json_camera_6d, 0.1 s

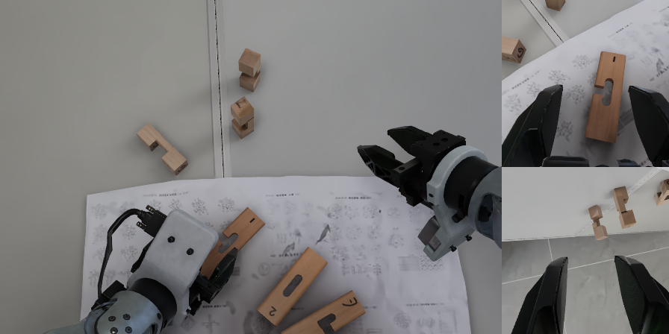R 128 -24 619, -51 -36 78, -84 41 -36, 33. L -44 80 673, 44 -42 80, 83 53 -17, 51. Camera 708, 0 -31 -95
{"right": {"position": [0.128, -0.024, 0.619], "rotation": [0.190, 0.839, 0.510, -0.839, 0.409, -0.360], "gripper": 0.033}, "left": {"position": [-0.044, 0.080, 0.673], "rotation": [0.351, -0.734, -0.581, 0.829, 0.533, -0.172], "gripper": 0.051}}

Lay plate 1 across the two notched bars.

{"right": {"position": [0.130, -0.023, 0.621], "rotation": [0.120, 0.874, 0.471, -0.852, 0.334, -0.404], "gripper": 0.034}, "left": {"position": [-0.038, 0.091, 0.672], "rotation": [0.351, -0.737, -0.578, 0.829, 0.531, -0.175], "gripper": 0.050}}
